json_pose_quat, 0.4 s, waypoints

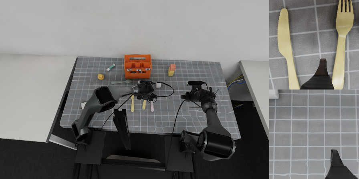R 253 -324 139, 42 1 -91, 5 -100 1, 34. L 269 -55 42, 17 -1 -99, -7 -100 0, 52. Camera -165 -7 941, 49 3 -87, 7 -100 1
{"right": {"position": [0.253, -0.324, 0.139], "rotation": [0.001, -0.977, -0.024, -0.213], "gripper": 0.034}, "left": {"position": [0.269, -0.055, 0.042], "rotation": [0.004, 0.996, -0.034, 0.084], "gripper": 0.052}}

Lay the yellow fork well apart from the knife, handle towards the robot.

{"right": {"gripper": 0.033}, "left": {"position": [0.270, -0.055, 0.016], "rotation": [0.001, 0.996, -0.038, 0.084]}}
